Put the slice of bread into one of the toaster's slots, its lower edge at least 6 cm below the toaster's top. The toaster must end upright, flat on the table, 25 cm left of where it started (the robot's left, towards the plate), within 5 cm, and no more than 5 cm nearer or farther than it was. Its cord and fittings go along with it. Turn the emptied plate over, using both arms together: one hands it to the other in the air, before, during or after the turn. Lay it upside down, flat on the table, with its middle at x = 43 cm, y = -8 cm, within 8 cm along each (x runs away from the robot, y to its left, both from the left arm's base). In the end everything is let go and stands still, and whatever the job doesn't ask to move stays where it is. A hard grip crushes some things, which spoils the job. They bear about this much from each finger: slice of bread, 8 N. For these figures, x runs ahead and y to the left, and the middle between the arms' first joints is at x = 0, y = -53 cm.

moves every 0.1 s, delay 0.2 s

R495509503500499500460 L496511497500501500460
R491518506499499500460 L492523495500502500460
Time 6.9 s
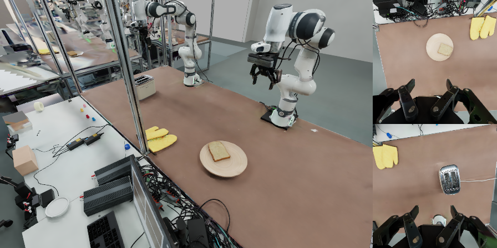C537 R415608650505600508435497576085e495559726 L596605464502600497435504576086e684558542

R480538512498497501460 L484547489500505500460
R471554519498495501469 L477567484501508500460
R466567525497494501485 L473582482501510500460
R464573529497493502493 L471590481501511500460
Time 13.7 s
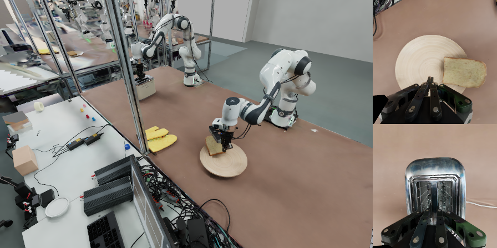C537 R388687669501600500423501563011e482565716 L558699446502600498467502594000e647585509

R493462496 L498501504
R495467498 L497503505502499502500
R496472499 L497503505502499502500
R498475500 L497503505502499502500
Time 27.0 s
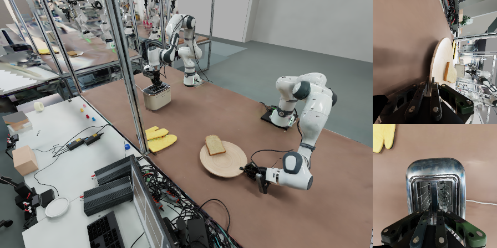C537 R432687624500600501422500563011e493564710 L581720427432545558465411528007e674618472

R499509497500500501528 L499498503
R499509497500500501528 L499498503
R499509497500500501528 L499490503
R500509499500500500518 L500482502
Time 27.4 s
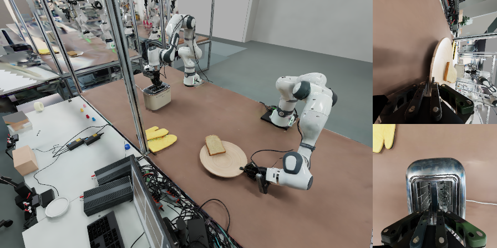C537 R432686624500600500422500563015e493564710 L581720427432545558465411528007e674618472

R502498502502500499505 L500469505
R502486504 L500457507
R502466505 L499450524500497500493
R504451508503500499500 L498448541501495500493
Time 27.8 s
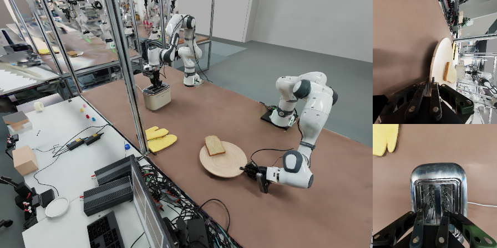C537 R431685622499600498422500563038e493563711 L581718426431546556464411529007e675615473

R509441505501500497500 L498451558501493500493
R513439503500501496500 L500455571501493500493
R529456487494502490509 L503458576501492500493
R543474471489503485509 L505459576501492500493
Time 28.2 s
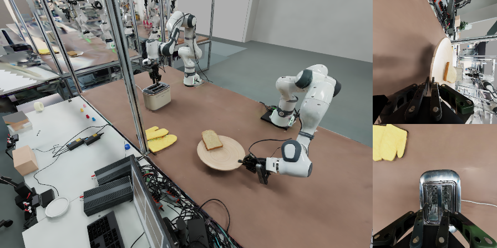C537 R431670620500600496422503562038e495562715 L577708433428546552463411527007e675602479

R554495459486503481509 L505460574500491500493
R557509454485502479500 L504459572500491500493
R556516451483503479500 L503459570499491500493
R554520449482503480500 L502458569499492500493
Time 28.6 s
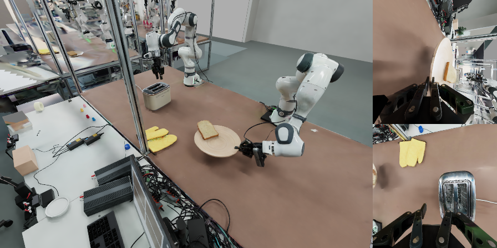C537 R447656607518596478427529562047e497560720 L575699456423545544460411521007e677583493

R553523450483503480500 L501457567499492500493
R553523450483503480500 L500457565499492500493
R553523449483504480500 L499456564498491500493
R552522449483504480500 L497456563498491501493
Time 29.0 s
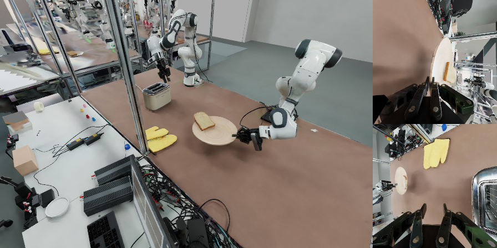C537 R463656592536583458437555554047e497561716 L574692474419546538458411517007e677571507

R552523449483504480500 L496457560497492501493
R552523448483504480500 L494457557497494501493
R552523447483504480500 L494461546497495502493
R552522445483503480500 L493463536498496502493
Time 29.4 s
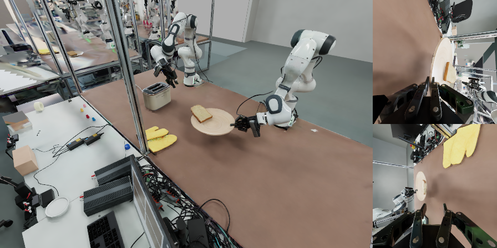C537 R481657575552560439454579540047e497563709 L573685492417547529455412512007e677562527

R544521452486502483500 L493468521500497503493
R536520458488501485500 L491472511501498503493
R520518473494500490500 L490474504501499504493
R509516485498500494500 L488476502502500504493
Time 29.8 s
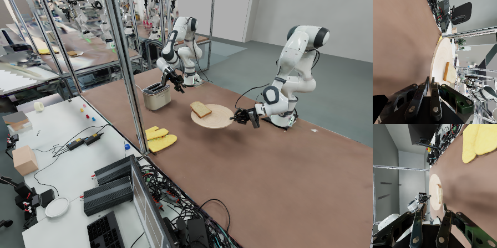C537 R497658560559536427473593524047e497568699 L574681502417549524453413514007e678559544

R501514494 L486476502502500505493
R500511498 L486476502502500505493
R500512500 L486476502502500505493
R501513501 L486476502502500505493
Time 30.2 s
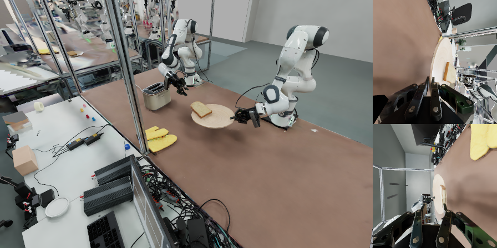C537 R500659555560529425478596519047e496571694 L575681503417550524452413513007e679559546

R501514502 L486476502502500504493
R501514502 L487477502502501504493
R501514502 L487478502501501504493
R501514502 L487479503501501504493
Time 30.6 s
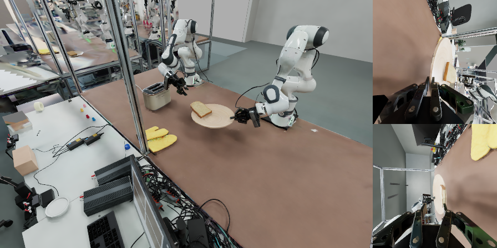C537 R500659554560528425478596519047e496571694 L575681502416549523452413513007e679559546

R501514502 L488479503501501504493
R501514502 L488479503501501504493
R501512502 L488479502501501504493
R500507501 L488480502502501504493
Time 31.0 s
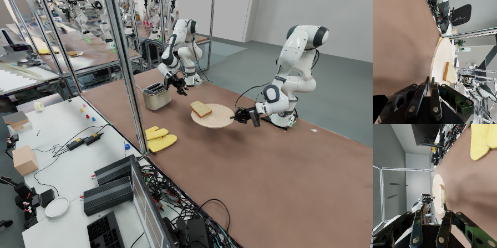C537 R501660555560529426478596519047e495571693 L575680502416549523453413513007e679559547

R499502501 L488480502502501504493
R498498500 L488480503502501504493
R498496500 L488480503502501504493
R498496500 L488480503502501504493
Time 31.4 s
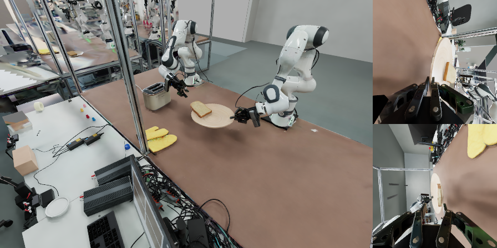C537 R501664555561529426479596521047e495572692 L575680502416549523453413513007e679559547

R498496500 L488480502502501504493
R498496500 L488480502502501504493
R498496500 L489482501501501503493
R498496500 L491484500
R498496500 L491486500
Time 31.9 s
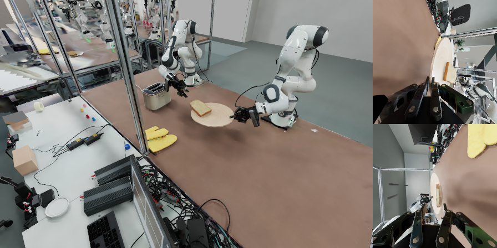C537 R501664555561529426479596521047e495572692 L574679503416548524454412512007e679559547

R498496500 L492486500
R499497501 L492487500
R500498501 L492487500
L492487500
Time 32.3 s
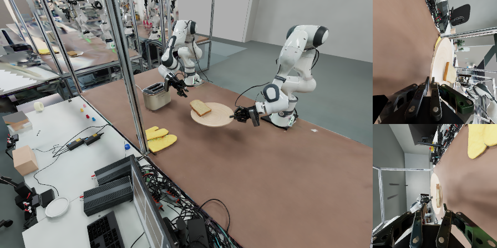C537 R501663555561529426479596521047e495572692 L574679503416548524454412513008e679559548

L492487500
R506504494 L492487500
R512510487 L493488500
R519517478501499500500 L495491500
R525524470 L498496500
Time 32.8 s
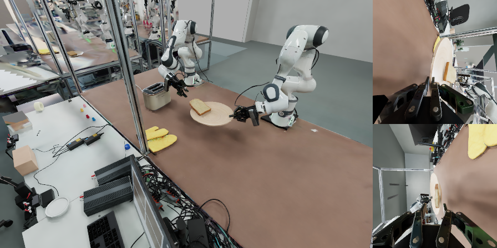C537 R501663554561529426480596520047e495572692 L572677503415547524455412512008e679559548

R526526466
R524526466
R521522468
R519519471
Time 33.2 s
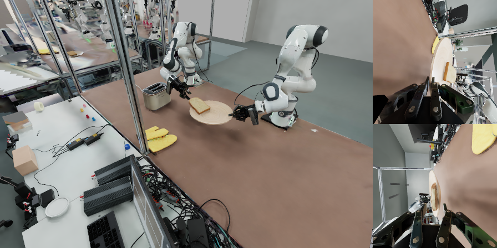C537 R507666549562528427481596520047e495576687 L571675503415546524455411512008e679559549

R517516473
R516514475
R511512481
R507510487
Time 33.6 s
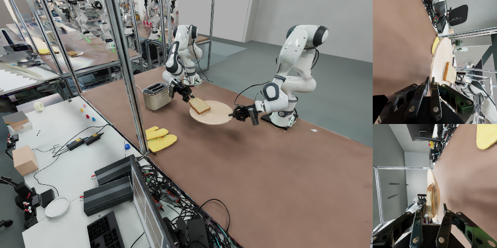C537 R512670542563528427481596520047e496580682 L571675503415546524456411512008e680559549

R503509491
R501508494
R501507495
R502507495
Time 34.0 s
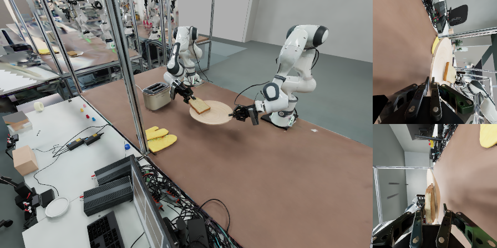C537 R514671539563528427481596520047e497582679 L571675503415546524456411512008e680559549

R502507495
R502507495
R502508495
R502508495
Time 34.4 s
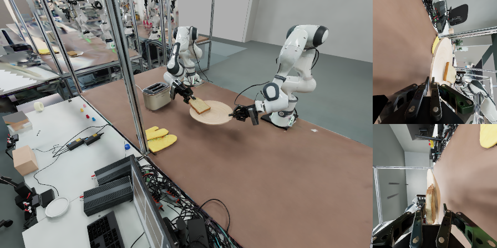C537 R514671539563528427481596520047e497582679 L572675503415546525455411512008e680559549

R503507496
R503506496
R502505496
R502505496
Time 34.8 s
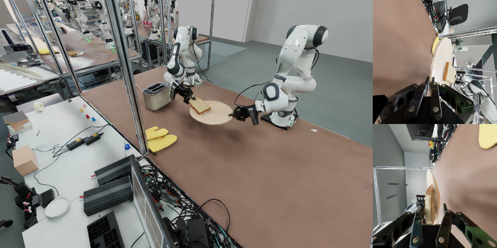C537 R514671539562528427480596520047e497582679 L572675503415546525455411512008e680559549

R502505497
R502505497
R503506497
R503506497
R503505497
R503505497
R503505497
R502505497
R502505497
R502505497
R502504497
R502504498
R502504498
